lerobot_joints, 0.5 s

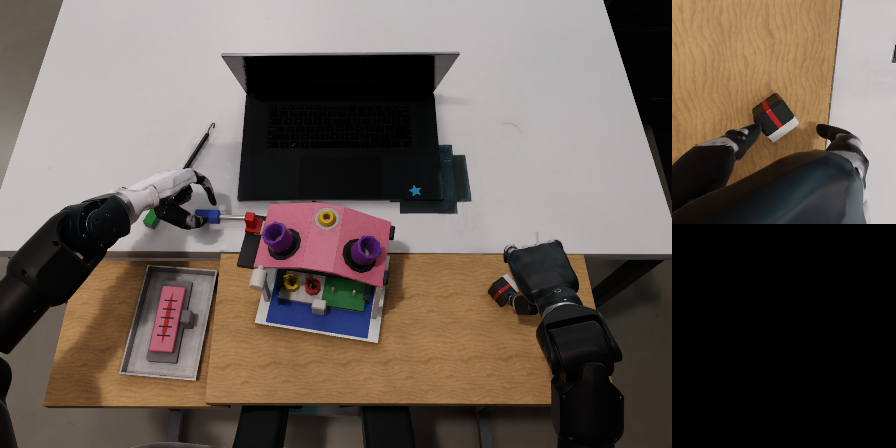R joints -26 -21 -3 -6 -76 -13 53, 489 -261 65, 21 7 -97, 97 11 22, 48, tips 11 87 164, 12 154 178, -5 101 117, -19 108 113, -38 117 110. L joints -55 47 -52 24 -12 12 -22, 556 228 86, -9 -58 -81, 99 -17 1, 24, tips 11 105 158, 11 154 161, 26 112 111, 34 109 111, 57 108 108. Camera 133 -19 880, 47 4 -88, 9 -100 0
{"right_j1.pos": -26.4, "right_j2.pos": -20.8, "right_j3.pos": -2.8, "right_j4.pos": -6.5, "right_j5.pos": -75.8, "right_j6.pos": -13.5, "right_j7.pos": 53.5, "right_grip.pos": 73, "right_thumb_x.pos": 10.6, "right_thumb_y.pos": 87.1, "right_thumb_z.pos": 164.2, "right_index_x.pos": 11.8, "right_index_y.pos": 153.6, "right_index_z.pos": 178.3, "right_middle_x.pos": -4.9, "right_middle_y.pos": 100.6, "right_middle_z.pos": 117.4, "right_ring_x.pos": -19.4, "right_ring_y.pos": 108.5, "right_ring_z.pos": 113.3, "right_little_x.pos": -38.3, "right_little_y.pos": 117.2, "right_little_z.pos": 110.4, "left_j1.pos": -54.7, "left_j2.pos": 47.3, "left_j3.pos": -52.0, "left_j4.pos": 23.9, "left_j5.pos": -11.6, "left_j6.pos": 11.5, "left_j7.pos": -22.4, "left_grip.pos": 38, "left_thumb_x.pos": 10.8, "left_thumb_y.pos": 104.5, "left_thumb_z.pos": 157.6, "left_index_x.pos": 11.4, "left_index_y.pos": 154.1, "left_index_z.pos": 161.4, "left_middle_x.pos": 25.8, "left_middle_y.pos": 112.1, "left_middle_z.pos": 110.9, "left_ring_x.pos": 34.2, "left_ring_y.pos": 109.0, "left_ring_z.pos": 110.9, "left_little_x.pos": 57.4, "left_little_y.pos": 107.9, "left_little_z.pos": 107.6}

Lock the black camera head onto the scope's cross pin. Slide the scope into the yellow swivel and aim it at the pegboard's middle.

{"right_j1.pos": -31.1, "right_j2.pos": -31.8, "right_j3.pos": 11.5, "right_j4.pos": -3.6, "right_j5.pos": -70.7, "right_j6.pos": -21.9, "right_j7.pos": 49.7, "right_grip.pos": 83, "right_thumb_x.pos": 10.6, "right_thumb_y.pos": 87.1, "right_thumb_z.pos": 164.2, "right_index_x.pos": 11.8, "right_index_y.pos": 153.5, "right_index_z.pos": 178.3, "right_middle_x.pos": -4.9, "right_middle_y.pos": 100.6, "right_middle_z.pos": 117.4, "right_ring_x.pos": -19.4, "right_ring_y.pos": 108.5, "right_ring_z.pos": 113.2, "right_little_x.pos": -38.3, "right_little_y.pos": 117.2, "right_little_z.pos": 110.4, "left_j1.pos": -61.1, "left_j2.pos": 44.7, "left_j3.pos": -61.8, "left_j4.pos": 21.9, "left_j5.pos": 2.6, "left_j6.pos": 24.6, "left_j7.pos": -24.4, "left_grip.pos": 47, "left_thumb_x.pos": 10.9, "left_thumb_y.pos": 104.8, "left_thumb_z.pos": 157.5, "left_index_x.pos": 11.4, "left_index_y.pos": 153.5, "left_index_z.pos": 161.3, "left_middle_x.pos": 25.8, "left_middle_y.pos": 112.1, "left_middle_z.pos": 110.9, "left_ring_x.pos": 34.2, "left_ring_y.pos": 109.0, "left_ring_z.pos": 110.9, "left_little_x.pos": 57.4, "left_little_y.pos": 107.9, "left_little_z.pos": 107.6}
